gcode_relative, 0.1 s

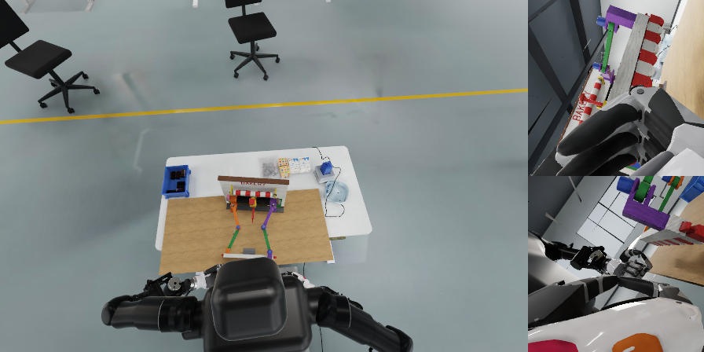R 136 -96 156, 25 95 17, 57 0 -82, 0, tips -23 132 185, -25 157 191, -32 130 140, -50 131 137, -69 135 136. L 198 146 118, 60 -76 24, 2 -28 -96, 0, tips 24 135 185, 25 160 190, 33 132 138, 50 134 137, 68 137 134. Camera 8 -25 1314, 49 -1 -87, -2 -100 0

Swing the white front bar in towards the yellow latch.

T1 G91 G1 X6.9 Y15.4 Z-5.3 A4.4 B3.5 C-1.1 S0.0
T2 G91 G1 X-0.1 Y-8.1 Z1.7 A-1.6 B2.0 C1.8 S0.0
